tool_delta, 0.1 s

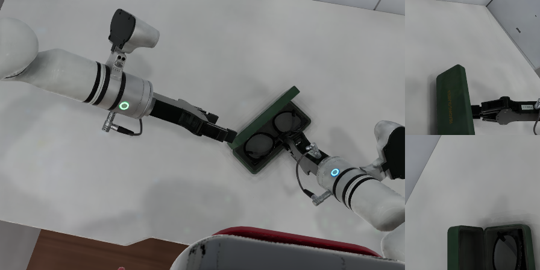R 158 768 271, -35 69 63, 46 72 -53, 14. L 23 647 254, 80 60 -6, 42 -62 -67, 58. Camera 812, 0 94 35, 100 0 0

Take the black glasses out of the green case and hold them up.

R498496508501499500501 L500500500
